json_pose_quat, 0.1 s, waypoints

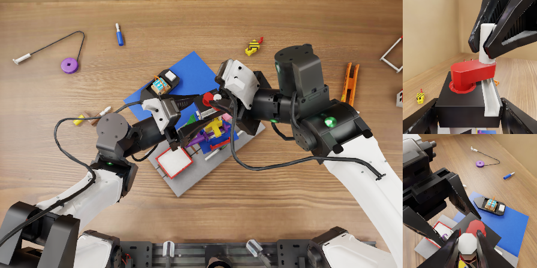R 294 -4 287, 33 78 -52, 92 -38 1, 15. L 296 29 233, 41 -91 1, -91 -41 2, 52. Camera 29 21 890, 31 1 -95, -1 -100 -1
{"right": {"position": [0.294, -0.004, 0.287], "rotation": [0.266, -0.723, -0.488, -0.409], "gripper": 0.015}, "left": {"position": [0.296, 0.029, 0.233], "rotation": [0.392, 0.594, -0.374, 0.594], "gripper": 0.052}}

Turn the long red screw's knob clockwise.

{"right": {"position": [0.286, -0.004, 0.286], "rotation": [0.268, -0.719, -0.499, -0.403], "gripper": 0.013}, "left": {"position": [0.292, 0.026, 0.230], "rotation": [0.389, 0.595, -0.379, 0.593], "gripper": 0.046}}
